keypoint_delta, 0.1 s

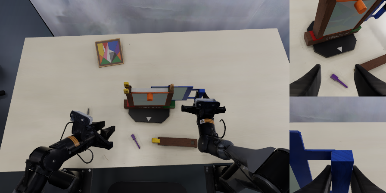R 219 759 309, 4 34 94, 100 -1 -4, 22. L -138 687 162, 54 64 55, 83 -33 -44, 39. Camera 907, -1 93 37, 100 1 0

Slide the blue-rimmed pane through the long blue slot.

R490500501521502498476502500 L500500500504498498496501502
